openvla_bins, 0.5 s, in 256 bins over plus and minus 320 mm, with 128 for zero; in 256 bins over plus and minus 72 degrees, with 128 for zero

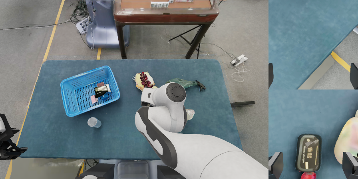R 98 80 745, -12 21 97, 23 -94 24, 67. L -475 212 538, 3 36 93, 64 71 -30, 85. Camera 872, -3 -36 -93

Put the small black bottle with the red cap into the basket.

136 137 145 130 129 138 200 128 128 128 128 128 128 255
